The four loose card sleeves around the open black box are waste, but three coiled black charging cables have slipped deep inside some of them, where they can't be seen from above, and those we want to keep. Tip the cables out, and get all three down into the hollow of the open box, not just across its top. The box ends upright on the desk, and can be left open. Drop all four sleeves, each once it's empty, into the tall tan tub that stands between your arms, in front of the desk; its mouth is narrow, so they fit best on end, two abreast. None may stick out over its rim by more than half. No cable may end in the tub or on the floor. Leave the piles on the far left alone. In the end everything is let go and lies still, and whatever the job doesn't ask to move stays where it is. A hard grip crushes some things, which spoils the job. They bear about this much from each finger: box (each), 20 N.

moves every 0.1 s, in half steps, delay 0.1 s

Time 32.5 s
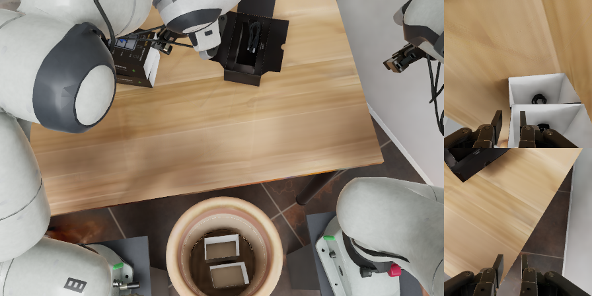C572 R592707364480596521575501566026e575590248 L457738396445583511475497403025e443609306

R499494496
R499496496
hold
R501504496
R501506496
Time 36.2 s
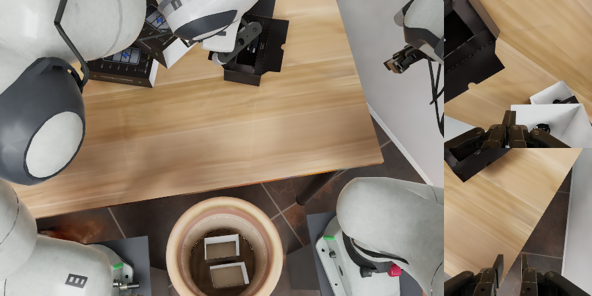C572 R592706364480596522575500566026e575590247 L483720389469592525431496428003e440597291

L608486356499596498497
L600484350501596498497
L587480350502590499497
L580478352502586501497
L560486378502572501497
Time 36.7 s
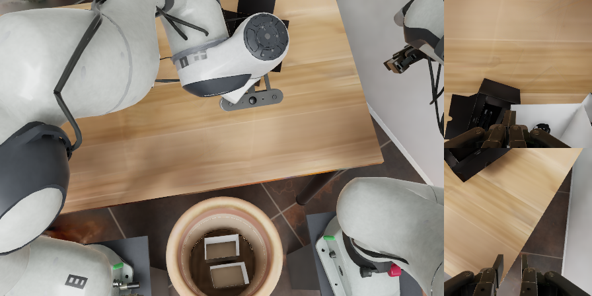C572 R592706363480596522575500566026e575590247 L509720361492594534401497487003e440591275

L549494402500560500497
L530506440501540498497
L517514470499526498497
L510514488499516498497
L507512498501510498497
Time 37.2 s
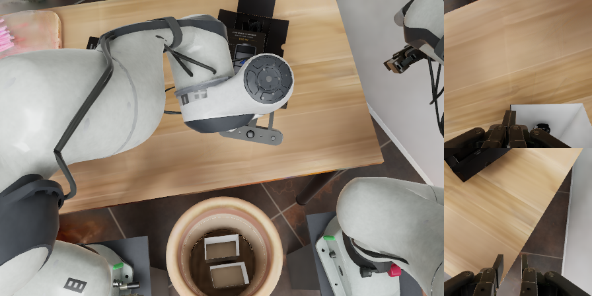C572 R592706363480596522575500566026e575590247 L517720346501594534402495517003e440589267

L508510500501508496497
L508508500501506496497
L508506502501506496497
L508504502501506496497
L508504502501506496497
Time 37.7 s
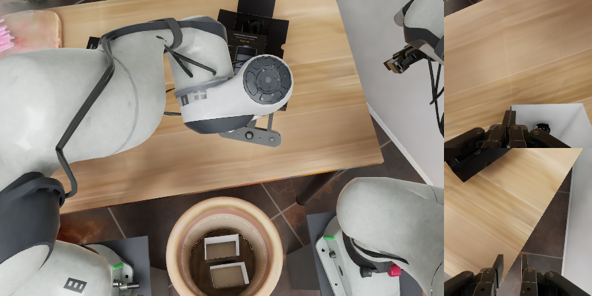C572 R592706363480596522575500566026e575590247 L518721346502594534402495518003e441589268

L503504503501506496497
L499504502
L498504501
hold
hold
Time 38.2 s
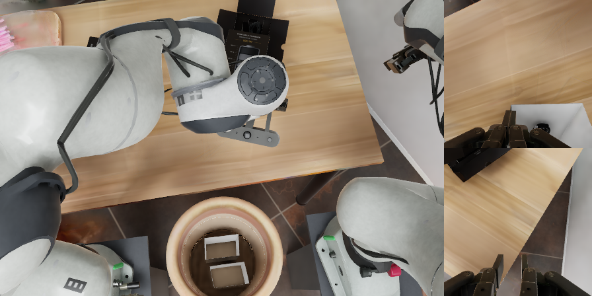C572 R592706363480596522575500566026e575590247 L518721346504594534402497521003e441589268

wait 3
L500496500
L500496500
L499490504496498501497
L498484506491498502497
L497474512484498504497
L497462518479496507497
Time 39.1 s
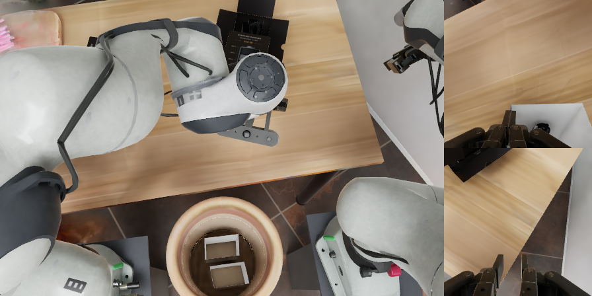C572 R592706363480596522575500566026e575590247 L518721346505595531402498522003e441589268

L498450522474496509497
L503440526470498510497
L507436525466498509497
L511438526462498508497
L516444530457498506497
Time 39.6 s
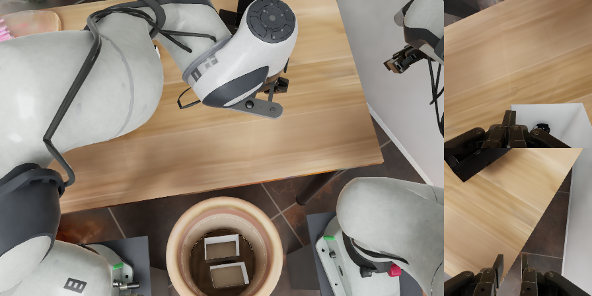C572 R592706363480596522575500566026e575590247 L517713351499599517402495521003e440590270

L520450533453498505497
L525450534451498505497
L528448531447498503497
L532432513445498503497
L531418494443498502497
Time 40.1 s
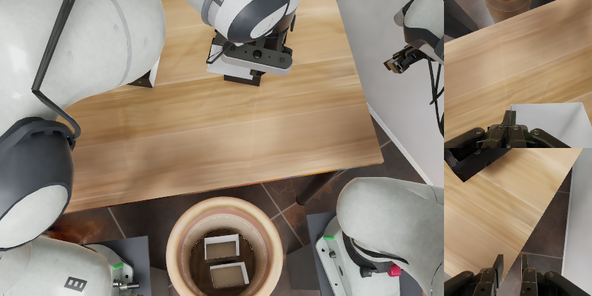C572 R592706363480596522575500566026e575590247 L516702356491599494403493521003e442592279

L527412456444498500497
L524412424446498501497
L519432376452500501497
L515452342456500500497
L506474312463498500497
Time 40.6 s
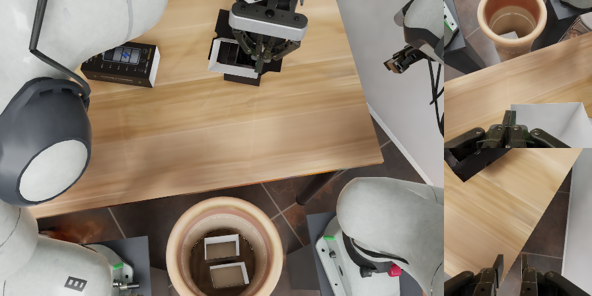C572 R592706363480596522575500566026e575590247 L518689347488593465402495521003e444596287

L493484294466496501497
L479492284472494504497
L468494278473494507497
L464494277475492507497
L466496280475492507497
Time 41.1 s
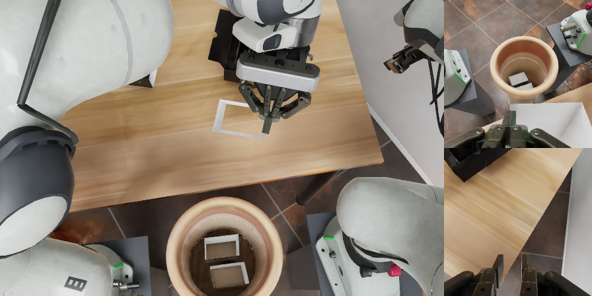C572 R592706363480596522575500566026e575590247 L519687313487584447402499522003e442592275

L467496282476492505497
L471498283476492505497
L470498285477492506497
L472498288477492506497
L475506305477492506497
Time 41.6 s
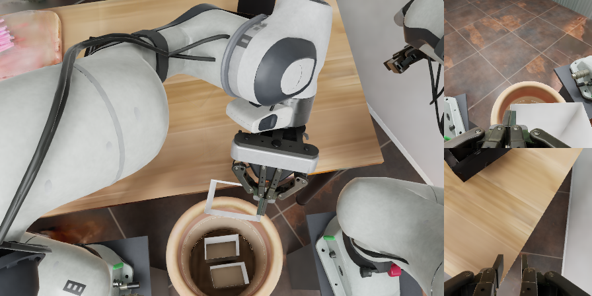C572 R592706363480596522575500566026e575590247 L516688274486573433402500520003e439588255

L476514322476492505497
L482540374476494505497
L489562416474494505497
L500598463474494503497
L510622486473494500497
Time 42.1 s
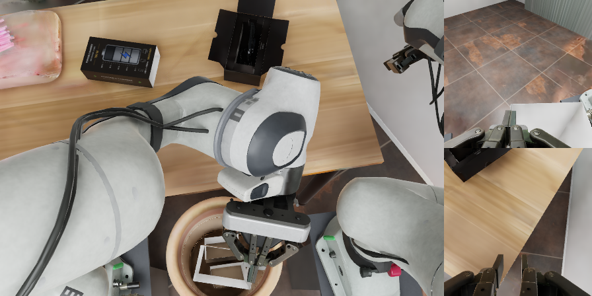C572 R592706364480596522575500566026e575590247 L511695250484565426402498519003e437588247

L517646492475496501497
L515662492477498502497
L514666487479500500497
L513664483482502499497
L512640481484502497497
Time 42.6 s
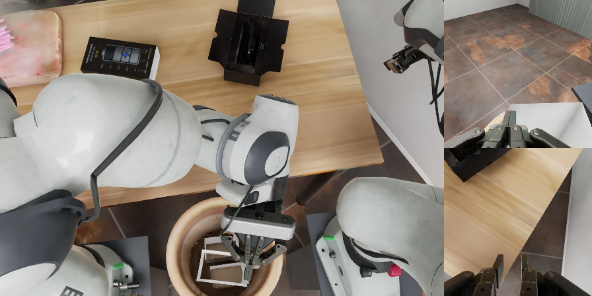C572 R592706364480596522575500566026e575590247 L511724251486561422401498516003e447592272

L513616483488502499497
L517572486490502499497e531568601
L519538491492502498497e515548569
L521508493494500498497
L520492497
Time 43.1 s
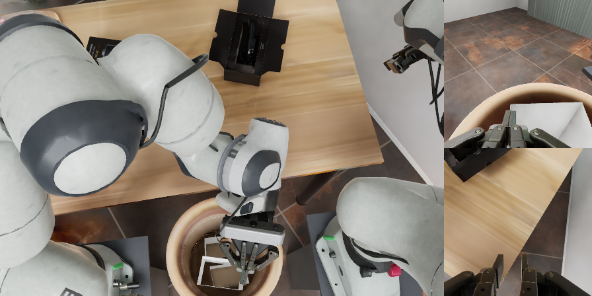C572 R592706364480596522575500566026e575590247 L511745249485557419402499517003e456604294

L516486496
L514484496
L512484493
L512484493
L510486495
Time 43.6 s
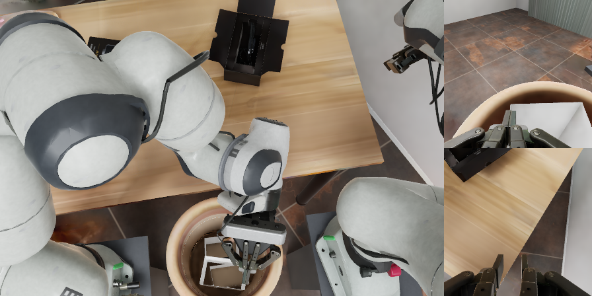C572 R592706364480596522575500566026e575590247 L512745249486557419401500517003e456605295

L505490497
L501494498
hold
hold
hold
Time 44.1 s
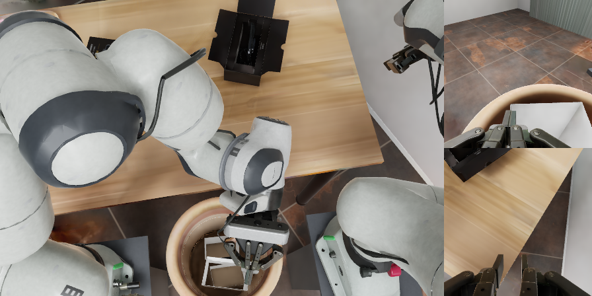C572 R592706364480596522575500566026e575590247 L513744249486556419401500516003e455605295

hold
hold
hold
hold
L502502501500500500523
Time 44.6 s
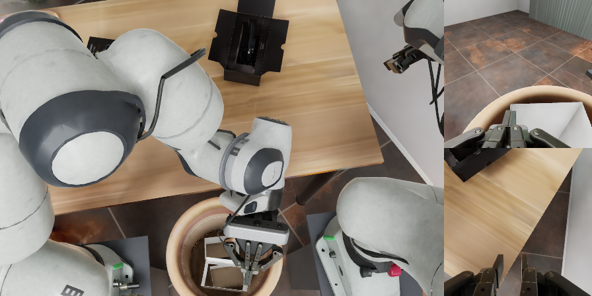C572 R592706364480596522575500566026e575590247 L513743249486556418401499516003e455605296

L502502501500500500523
L500502500500500500523
L500502500500500500512
hold
hold
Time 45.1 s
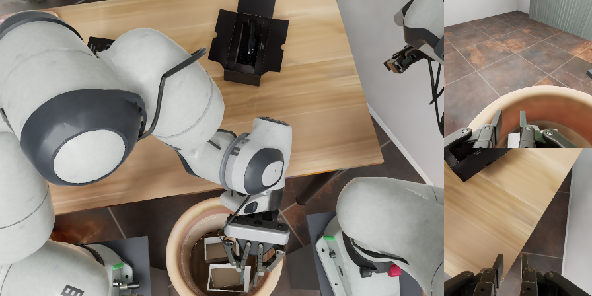C572 R592706364480596522575500566026e575590247 L513743249486556418401500516026e455605296

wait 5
L499496502
L499490502
L499460502
L499432504
L494404521507498506500e449434423
L487384538514494510500e438418390
L471404577527486520500
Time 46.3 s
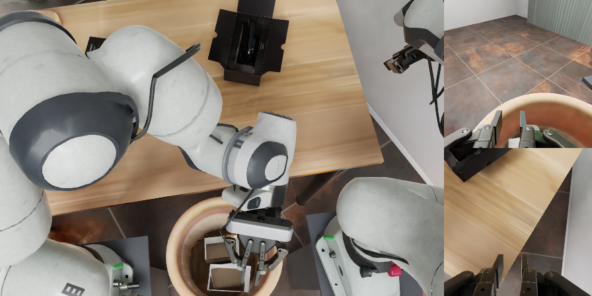C572 R592706364480596522575500566026e575590247 L513736250484554417402498517026e453603293

L456432610537482530500
L442470643547476539500
L434496662551474546500
L435510673551470546500
L439514674551466546500
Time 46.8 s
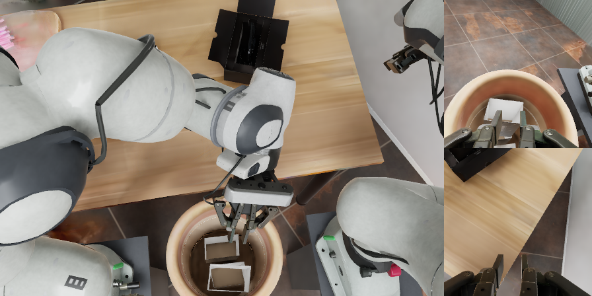C572 R592706364480596522575500566026e575590247 L505728273480569430404473502026e445594281

L443516675550464544500
L445516676552462542500
L451518677553462538500
L455522677555460535500
L460528676556458531500
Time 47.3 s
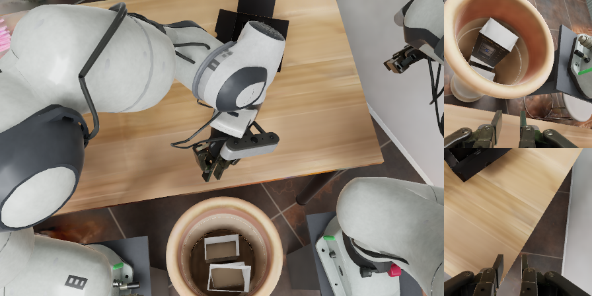C572 R592706364480596522575500566026e575590247 L492731308470582452419451467026e443594283

L460530676556458529500
L462532676557458527500
L463532677557458525500
L466532675558458521500
L468532676559458519500
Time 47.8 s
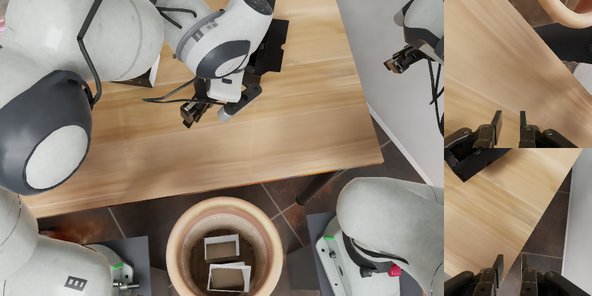C572 R592706363480596522575500566026e575590247 L479736343461589476444457429026e442598291

L465530677560458517500
L465530679560460515500
L468530674561460511500
L470530670560462509500
L480526640551470504500
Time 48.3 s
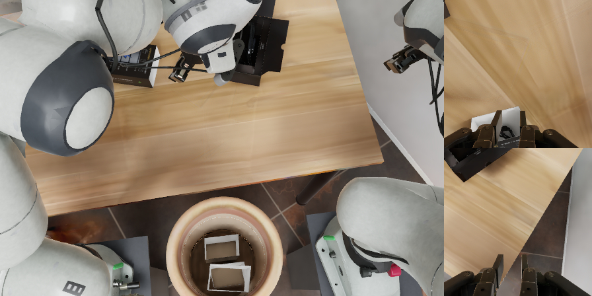C572 R592706363480596522575500566026e575590247 L468740377453588500472485405026e445605300

L488520615541476503500
L501512575527486500500
L509506548517492499500
L516502525509498498500
L517498513507500498500
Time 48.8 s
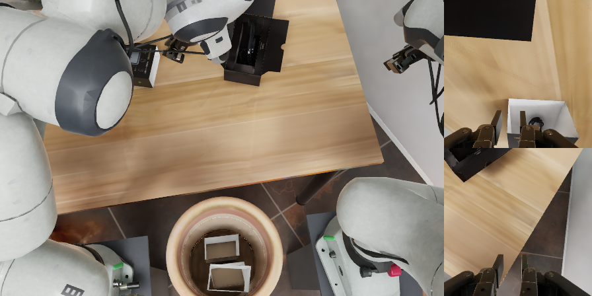C572 R592706363480596522575500566026e575590247 L463744394449585512486505401026e447611307

L517498507
L515498504
L513498504
L513498504
L512498503
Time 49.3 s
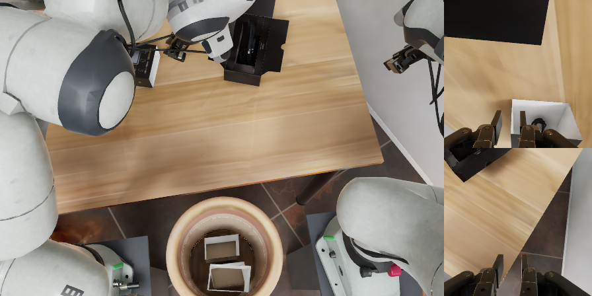C572 R592706363480596522575500566026e575590247 L464744395449585513486507401026e448611307

L508498500
hold
hold
hold
hold
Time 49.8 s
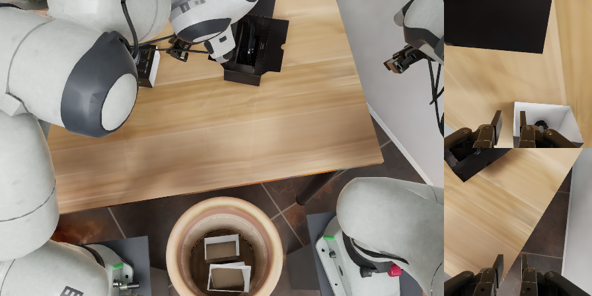C572 R592706363480596522575500566026e575590247 L466744396450585514485508401026e448611307

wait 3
L496502499
L494506498
L481518501
L470530502
L462542502
L456550500
L459550498
L461546499
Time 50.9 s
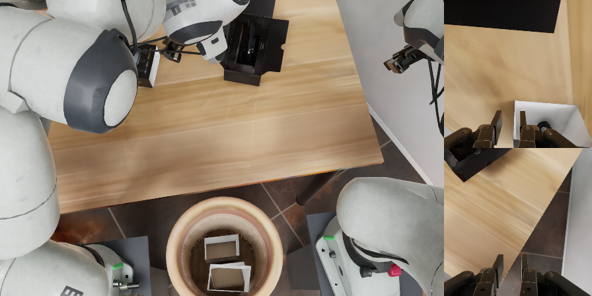C572 R592706363480596522575500566026e575590247 L460748397450585515485508401026e448612308

L471534498
L480524498
L490516497
L495512496
L497510495
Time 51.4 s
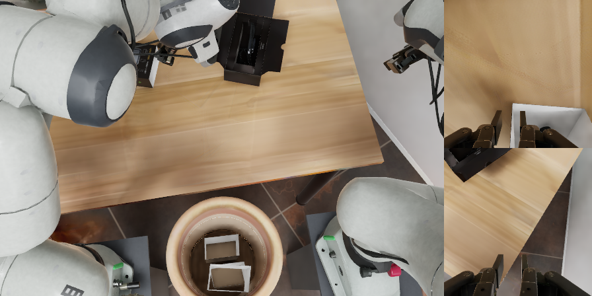C572 R592706363480596522575500566026e575590247 L456752398450585514485508401026e447614310

L495510494
L495510494
L497510495
L497508497
L499504498
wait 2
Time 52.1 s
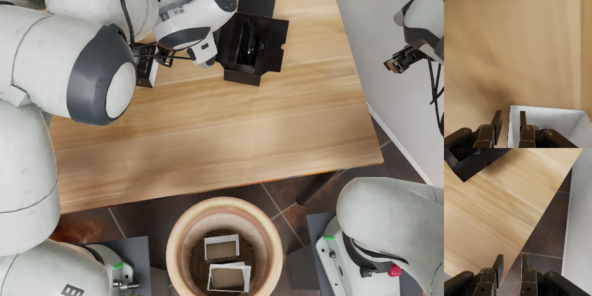C572 R592706363480596522575500566026e575590247 L455753397450585514485508401026e447614310

L504498499
hold
hold
hold
hold
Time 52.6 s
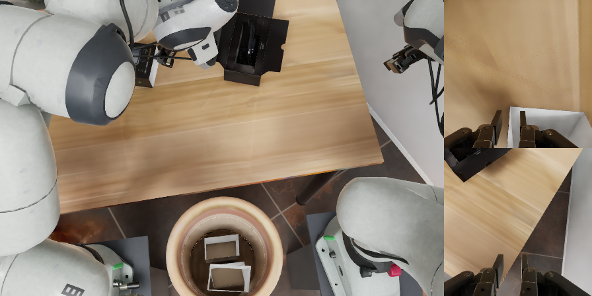C572 R592706363480596522575500566026e575590247 L456753397450586514485508401026e447614310

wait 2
L498498499500500500474
L498498499500500500474
L498498499500500500475
L500498500500500500490
hold
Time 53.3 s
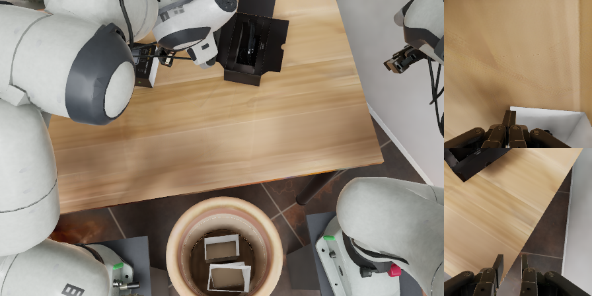C572 R592706363480596522575500566026e575590247 L456753397450586514485508401003e446614310

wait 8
L500494500
L500488500
L500468500
L501448498
L512416489496506499497
L523392479495512496497
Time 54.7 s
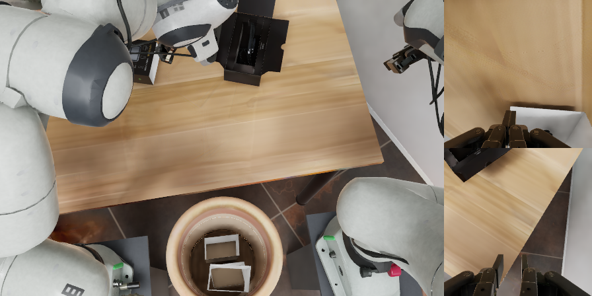C572 R592706363480596522575500566026e575590247 L456750399450585516485509402003e446612308

L552378459491522489497
L575374441488532484497
L602388421487544482497
L620404408485554479497
L636434398485564479497
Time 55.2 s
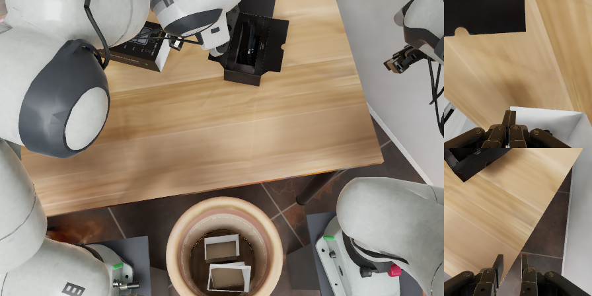C572 R592706363480596522575500566026e575590247 L470728394460589522468509406003e443602296

L643458394485570481497
L640478389485576485497
L640488384486582490497
L628492383490588493497
L618490380493590496497
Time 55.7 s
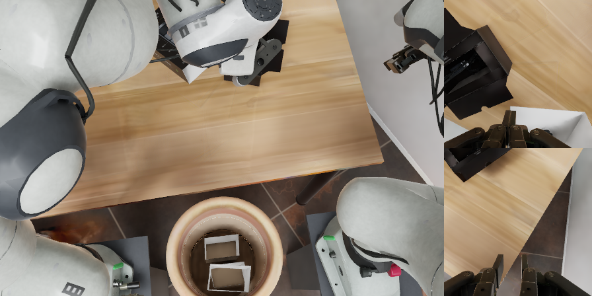C572 R592706363480596522575500566026e575590247 L498721376480593530429507430003e442594282

L595486380494592498497
L576482382496592499497
L550478392496590499497
L531476399496588499497
L516484421496574499497
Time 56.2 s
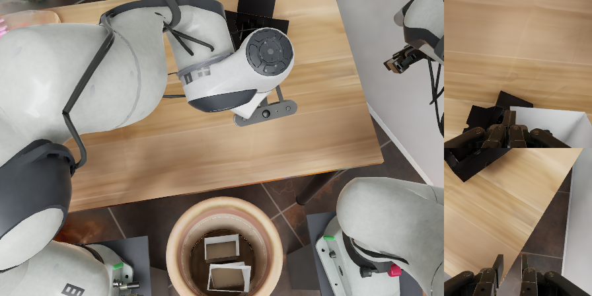C572 R592706363480596522575500566026e575590247 L517720354500595532402506483003e441590273

L507492442499562498497
L505502468499542498497
L506512485497528497497
L509510496497514497497
L512508503497508497497
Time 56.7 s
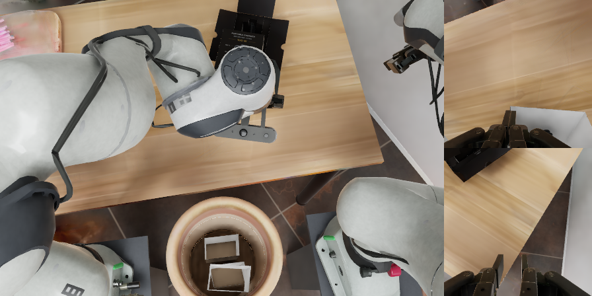C572 R592706363480596522575500566026e575590247 L517721345509595529401505516003e440589266

L512504508497504495497
L514504508497502495497
L514504508497502495497
L512502508497502495497
L512502508497502495497
L512502508497502495497
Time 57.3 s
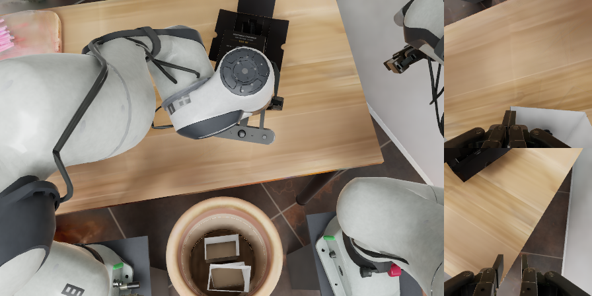C572 R592706363480596522575500566026e575590247 L517721345510595529402505517003e440589266

L512502508
L511502505
L510502503
L510498503
L508496502
